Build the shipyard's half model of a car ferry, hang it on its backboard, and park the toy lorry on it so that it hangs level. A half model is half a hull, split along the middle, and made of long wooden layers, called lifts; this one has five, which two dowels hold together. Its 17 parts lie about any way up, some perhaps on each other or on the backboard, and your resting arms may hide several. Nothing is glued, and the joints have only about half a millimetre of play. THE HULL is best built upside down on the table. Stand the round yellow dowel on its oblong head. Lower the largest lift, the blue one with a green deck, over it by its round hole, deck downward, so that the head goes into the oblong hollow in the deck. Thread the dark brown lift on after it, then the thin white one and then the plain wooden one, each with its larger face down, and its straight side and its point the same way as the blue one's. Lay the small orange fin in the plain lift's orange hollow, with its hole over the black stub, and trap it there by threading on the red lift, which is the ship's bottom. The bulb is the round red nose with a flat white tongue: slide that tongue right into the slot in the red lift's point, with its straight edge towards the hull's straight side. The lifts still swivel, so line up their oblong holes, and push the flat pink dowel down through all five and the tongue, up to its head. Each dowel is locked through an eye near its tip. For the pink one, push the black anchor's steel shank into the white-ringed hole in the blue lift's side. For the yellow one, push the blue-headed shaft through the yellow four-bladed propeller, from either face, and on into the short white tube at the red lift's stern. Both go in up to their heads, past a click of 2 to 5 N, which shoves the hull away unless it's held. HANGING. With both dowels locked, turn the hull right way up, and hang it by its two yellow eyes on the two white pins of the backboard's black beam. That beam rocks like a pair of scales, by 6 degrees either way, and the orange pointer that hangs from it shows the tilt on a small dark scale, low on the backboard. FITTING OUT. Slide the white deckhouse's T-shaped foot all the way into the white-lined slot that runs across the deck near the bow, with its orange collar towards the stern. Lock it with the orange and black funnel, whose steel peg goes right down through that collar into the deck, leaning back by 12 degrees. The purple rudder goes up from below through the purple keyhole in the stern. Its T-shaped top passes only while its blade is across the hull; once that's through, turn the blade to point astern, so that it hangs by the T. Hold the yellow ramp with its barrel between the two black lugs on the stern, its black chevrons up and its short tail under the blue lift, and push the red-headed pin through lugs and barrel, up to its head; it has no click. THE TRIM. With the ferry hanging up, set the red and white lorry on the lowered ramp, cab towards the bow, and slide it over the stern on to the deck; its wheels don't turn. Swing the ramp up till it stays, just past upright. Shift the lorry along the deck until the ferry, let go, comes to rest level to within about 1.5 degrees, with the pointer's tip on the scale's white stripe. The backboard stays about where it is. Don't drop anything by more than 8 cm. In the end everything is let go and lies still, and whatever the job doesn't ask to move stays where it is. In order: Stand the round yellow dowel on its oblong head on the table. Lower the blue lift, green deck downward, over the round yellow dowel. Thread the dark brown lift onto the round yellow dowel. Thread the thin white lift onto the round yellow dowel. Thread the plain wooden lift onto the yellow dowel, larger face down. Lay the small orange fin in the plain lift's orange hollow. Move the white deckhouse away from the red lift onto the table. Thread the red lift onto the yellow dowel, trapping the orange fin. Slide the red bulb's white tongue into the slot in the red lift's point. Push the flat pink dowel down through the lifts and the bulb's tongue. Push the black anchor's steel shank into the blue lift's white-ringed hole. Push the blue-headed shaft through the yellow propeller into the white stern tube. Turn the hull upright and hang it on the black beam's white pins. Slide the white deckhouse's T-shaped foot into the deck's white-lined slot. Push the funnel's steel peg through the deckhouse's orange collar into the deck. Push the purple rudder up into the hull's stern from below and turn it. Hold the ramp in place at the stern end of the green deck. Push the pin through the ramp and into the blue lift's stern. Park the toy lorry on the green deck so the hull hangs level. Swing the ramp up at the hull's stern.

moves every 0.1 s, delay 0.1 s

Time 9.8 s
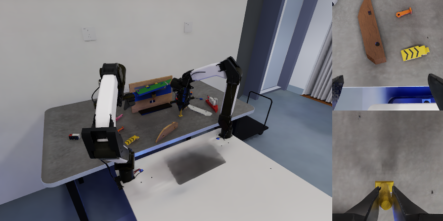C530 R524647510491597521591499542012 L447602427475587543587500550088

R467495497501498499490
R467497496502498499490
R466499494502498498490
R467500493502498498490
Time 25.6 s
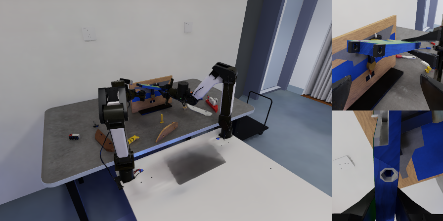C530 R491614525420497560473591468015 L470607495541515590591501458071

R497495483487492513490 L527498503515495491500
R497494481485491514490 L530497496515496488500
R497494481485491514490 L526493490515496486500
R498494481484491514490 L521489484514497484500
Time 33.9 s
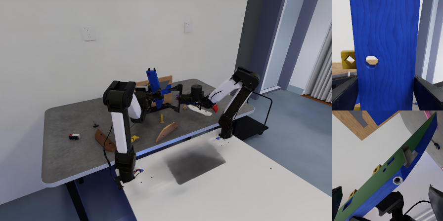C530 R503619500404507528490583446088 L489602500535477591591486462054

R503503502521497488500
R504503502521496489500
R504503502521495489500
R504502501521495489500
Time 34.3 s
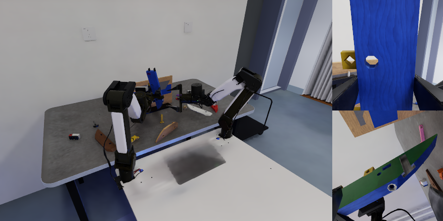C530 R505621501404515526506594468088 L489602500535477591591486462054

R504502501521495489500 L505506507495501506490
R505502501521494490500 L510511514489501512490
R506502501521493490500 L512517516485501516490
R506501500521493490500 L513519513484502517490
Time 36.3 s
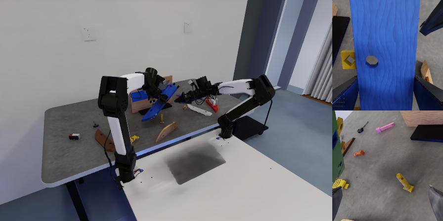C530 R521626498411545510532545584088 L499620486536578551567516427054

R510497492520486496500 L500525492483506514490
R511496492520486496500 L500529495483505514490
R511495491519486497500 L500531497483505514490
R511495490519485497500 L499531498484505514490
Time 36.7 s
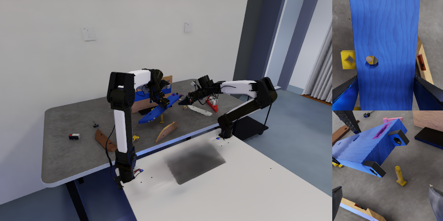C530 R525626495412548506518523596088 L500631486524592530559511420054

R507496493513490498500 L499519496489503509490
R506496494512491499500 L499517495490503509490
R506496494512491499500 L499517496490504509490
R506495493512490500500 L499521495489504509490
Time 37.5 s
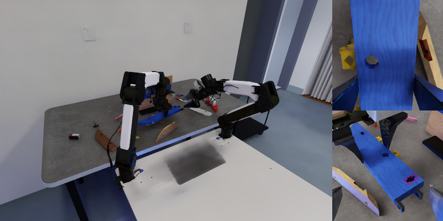C530 R529625492413550501502501600088 L500643487508599511552505415054

R499496499 L498510493493502505490
R499497499 L498508494494502505490
R499498500 L498508493494503505490
R500498500 L498508493493503505490
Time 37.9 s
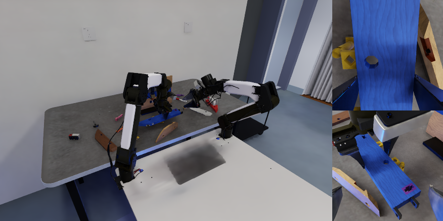C530 R529625492413550501502501600088 L500646486504600505551503414054

L498506493494502504490
L498502493496501503490
L498500494497501502490
L498500495
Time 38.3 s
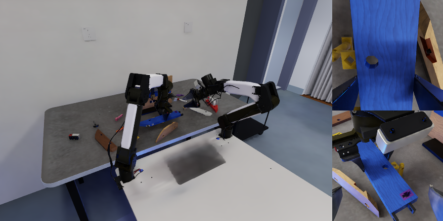C530 R529624492413549501501500600088 L500648486502600503550502413054

L498500494
L497501494
L498501496
L499500498
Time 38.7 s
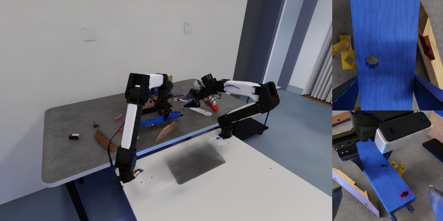C530 R529624491413549501501500600088 L500648485501600501549501413054

hold
hold
hold
hold
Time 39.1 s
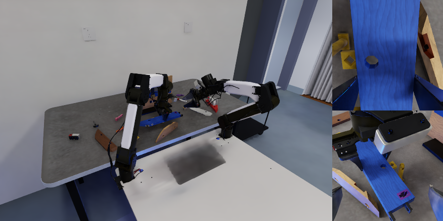C530 R529624491413549501501500600088 L500648485500600501549500413054

L495500510
L490499519
L490500515
L490500512
L493500512
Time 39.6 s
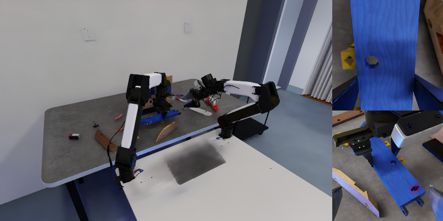C530 R529624491413549501501500600088 L496647491500600501549501413054

L492500514
L494500509498500500490
L496501505
L498502502
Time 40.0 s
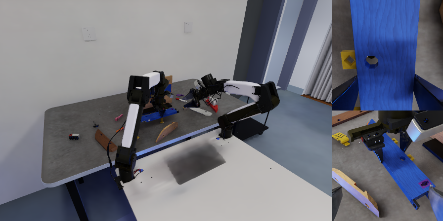C530 R529624491413549501501500600088 L494647496500600500549501413054

L498502501
L499502501
L500503500
L500503500
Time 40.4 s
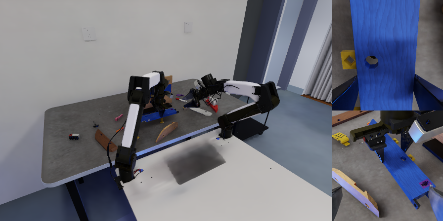C530 R529624491413549501501500600088 L494648496499600500549500413054

L500504500
L500505500
L500506500
L500507500
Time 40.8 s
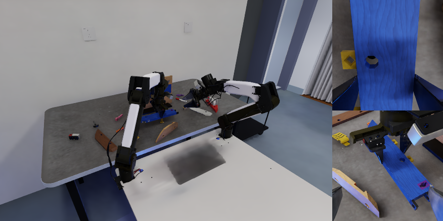C530 R529624491413549501501500600088 L494649495499600499549500413054

L500507501
L500507501
L500506500
L500506499
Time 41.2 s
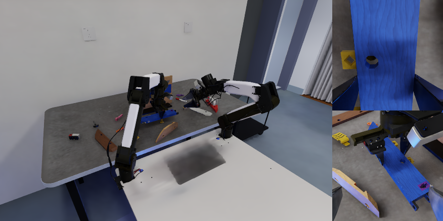C530 R529624491413549501501500600088 L494650496500600501549501413054

L500506499
L500506499
L500506499
L500506498
L500505498
L500505498
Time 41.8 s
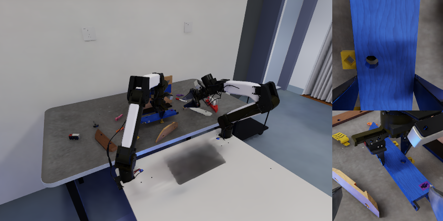C530 R529624491413549501501500600088 L494650497500600502549501413054

L500505498
L499504497
L500504497
L500504497
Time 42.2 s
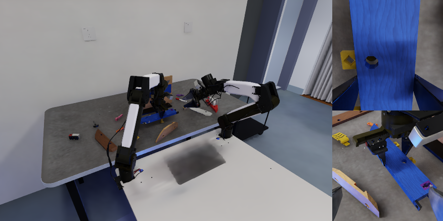C530 R529624491413549501501500600088 L494650497501600502549501413054

L500504497
L500504497
L500503497
L500503497
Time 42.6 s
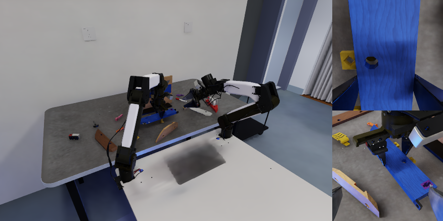C530 R529624491413549501501500600088 L494650497501600502549501413054

L500503496
L500503496
L500500497
L500496497
L500493497
L500490497
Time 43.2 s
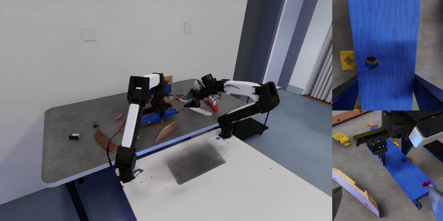C530 R529624491413549501501500600088 L493650496500600499549500413054

L501488499
L501485501
L501486502
L501489502
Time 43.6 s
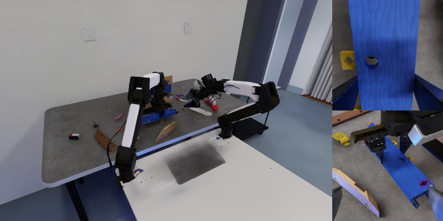C530 R529624491413549501501500600088 L493649495500600498549498413054

L501491502
L501491502
L501491502503501499490
L502491502503501499490
L501492502
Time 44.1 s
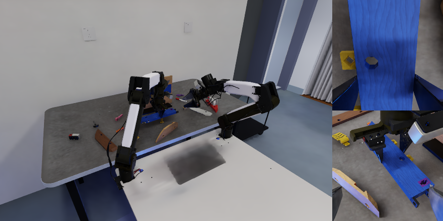C530 R529624491413549501501500600088 L493648495500600498549499413054

L501495502
L501497502
hold
hold
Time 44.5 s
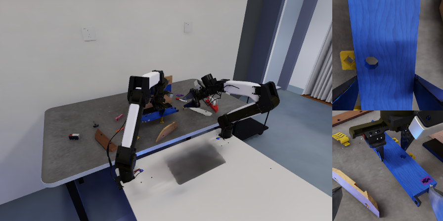C530 R529624491413549501501500600088 L494646496500600500548500412054

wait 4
L505498491499500501490
L509497484
L510498482499500502490
L505500489
L502502492
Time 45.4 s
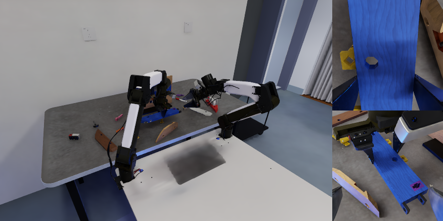C530 R529624491413549501501500600088 L498645490500600498547498412054

L501503492
L502503492500499502490
L502503494
L502504494
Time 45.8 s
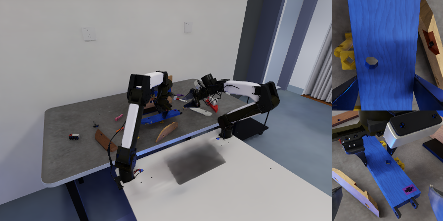C530 R529624491413549501501500600088 L499646487499600498547499412054

L501504494499499502490
L501503494
L500502496
L499502498
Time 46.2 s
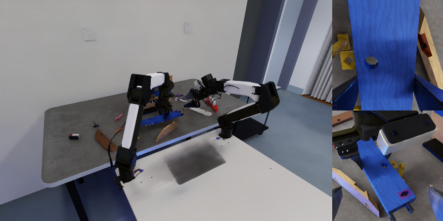C530 R529624491413549501501500600088 L500647485498600497547499412054

L498501499
L497501500
L497501500
L498501500
L498501500
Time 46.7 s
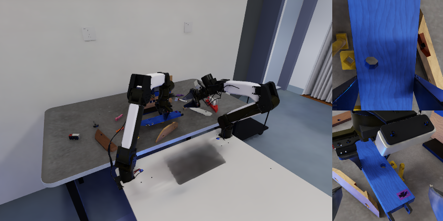C530 R529624491413549501501500600088 L500647485498600498547499412054

hold
hold
L494501510500499501490
L488502519
L490502515
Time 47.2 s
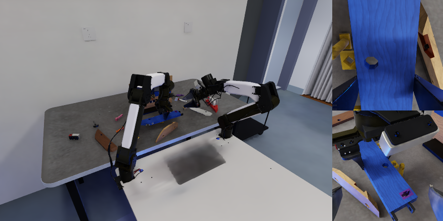C530 R529624491413549501501500600088 L499647489497600498549500413054

L490502512499500501490
L493501512
L492501514499500500490
L494501508
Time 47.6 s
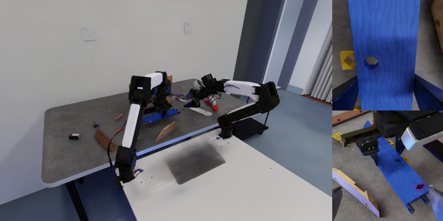C530 R529624491413549501501500600088 L495647494496600498550501413054

L496501504
L498502503
L498502503
L499503501
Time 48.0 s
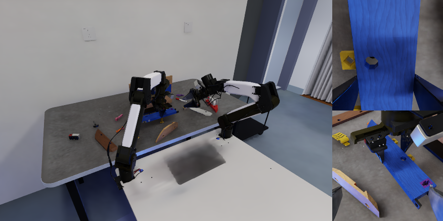C530 R529624491413549501501500600088 L493648496496600498550500413054

L500502499
L500503499
L501504500
L501504500
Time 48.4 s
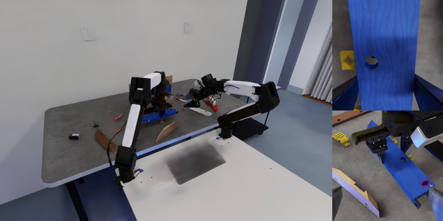C530 R529624491413549501501500600088 L493649496496600497550500413054

L501505500
L501506500
L501506500
L501508500
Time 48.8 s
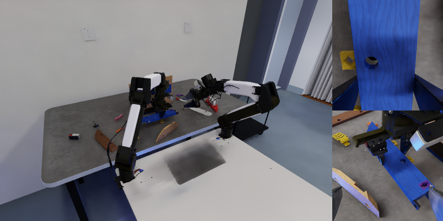C530 R529624491413549501501500600088 L493650496496600498550500413054

L500507500
L500507499
L500507499
L500506499
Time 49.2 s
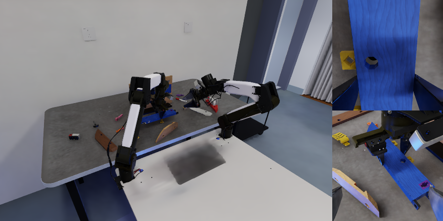C530 R529624491413549501501500600088 L493650496496600499550501413054

L500506499
L500507499
L500506500
L501505500
L501505499
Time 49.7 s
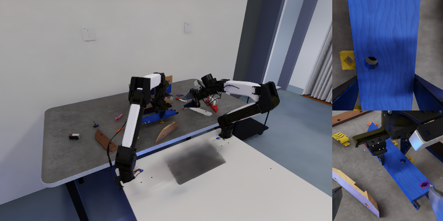C530 R529624491413549501501500600088 L493650496497600498550500413054

L500505499
L500505499
L500505499
L500505499
L500502499
L500498499
L500495499
L500492499
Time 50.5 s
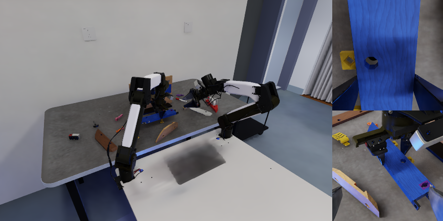C530 R529624491413549501501500600088 L493650496496600497550500413054

L500490499
L500487499
L500488499
L500491499
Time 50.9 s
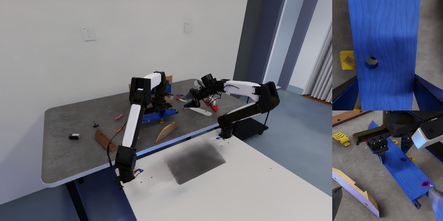C530 R529624491413549501501500600088 L493648496496600497549499413054

L500493499
L500493500
L500493500
L500493500
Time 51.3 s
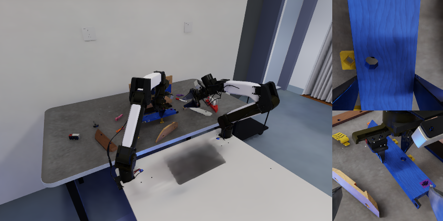C530 R529624491413549501501500600088 L493648496496600497549499413054

L500495500
L500496500
L501497500
hold
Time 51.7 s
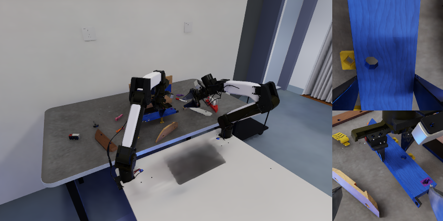C530 R529624491413549501501500600088 L493647496496600497550499413054

hold
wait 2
L506499491
L510497485
L512497484
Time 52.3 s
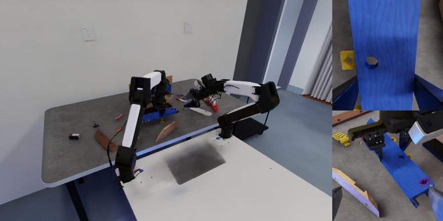C530 R529624491413549501501500600088 L495646492496600496549499413054

L508499491
L505502493
L504503493
L505503493
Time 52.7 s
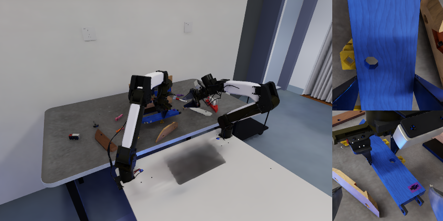C530 R529624491413549501501500600088 L498646489496600497549499413054

L504503495
L504503495
L504503495
L504502495
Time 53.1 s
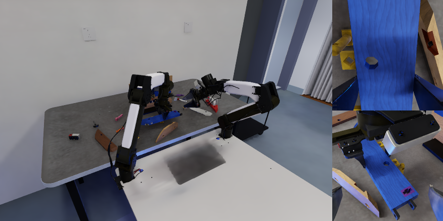C530 R529624491413549501501500600088 L499647486496600497549499413054

L502502497
hold
hold
hold
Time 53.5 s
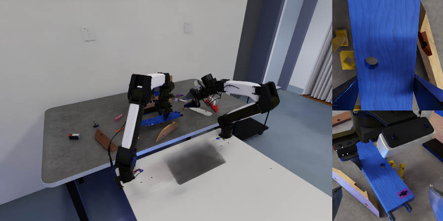C530 R529624491413549501501500600088 L499647485496600497549499413054

hold
L495501511500499501490
L490501520
L490501515
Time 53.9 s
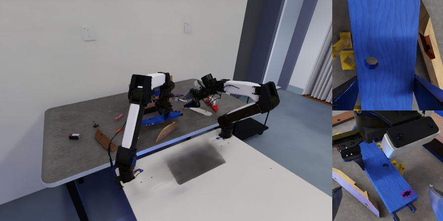C530 R529624491413549501501500600088 L499647489497600498550500413054

L489501512499499501490
L492501513
L491502514
L493502508
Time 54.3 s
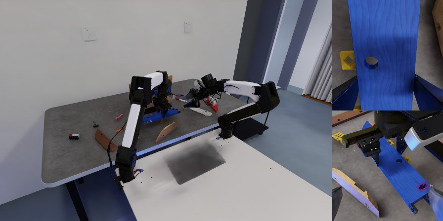C530 R529624491413549501501500600088 L495647495496600498552501414054

L495502505
L497502504
L497503502
L498503500
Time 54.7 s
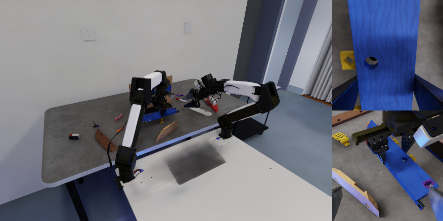C530 R529624491413549501501500600088 L494648497496600498552501414054

L499503500
L499504500
L499506499
L499507500
L499506501
